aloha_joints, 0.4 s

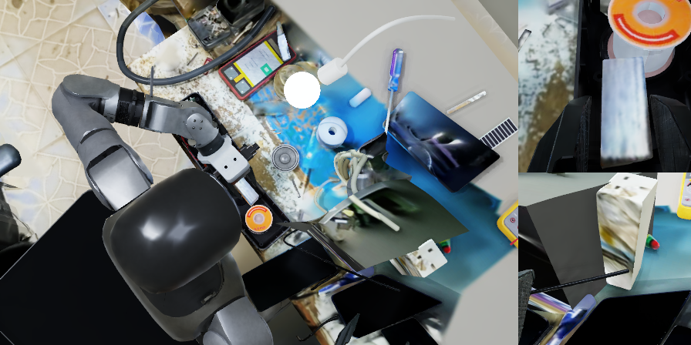R joints 24 -19 -68 -37 30 43 74, 162 -275 181, 88 37 -29, 38 -93 -5, 82. L joints -9 66 -37 -30 -22 14 -40, 148 48 41, 4 -79 -62, -100 -5 0, 29. Camera 67 -94 1208, 10 13 -99, 78 -62 0
[-0.159, 1.147, -0.652, -0.526, -0.383, 0.247, -0.691, 0.36, 0.413, -0.328, -1.184, -0.651, 0.527, 0.746, 1.284, 1.00]

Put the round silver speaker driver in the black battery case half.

[-0.156, 1.147, -0.657, -0.534, -0.382, 0.247, -0.691, 0.36, 0.413, -0.328, -1.184, -0.651, 0.527, 0.746, 1.284, 1.00]
